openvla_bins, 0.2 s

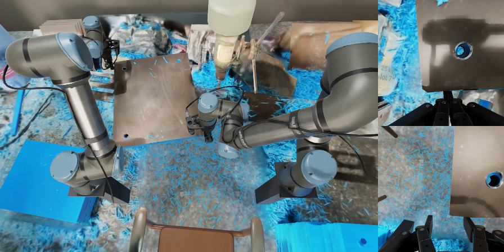R 84 46 1079, 2 44 90, -20 -88 43, 55. L -460 -349 1288, 2 45 89, 14 88 -45, 1. Camera 1005, -2 -45 -89

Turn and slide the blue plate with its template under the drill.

124 131 126 128 130 130 160 128 127 128 128 129 130 0
